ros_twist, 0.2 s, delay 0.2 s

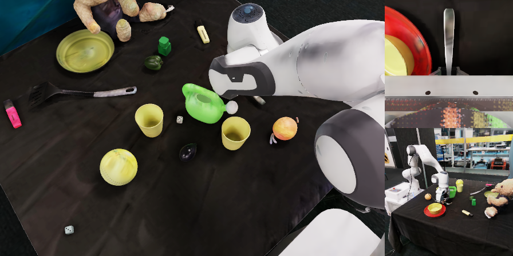R 559 -223 31, -2 -14 -99, 1 99 -14, 10. Camera 244 245 761, 35 -30 -89, -64 -77 1

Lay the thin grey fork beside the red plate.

twist: {linear: {x: 0.000, y: 0.000, z: 0.001}, angular: {x: 0.02, y: 0.00, z: 0.00}}
gripper: {position: 0.004}
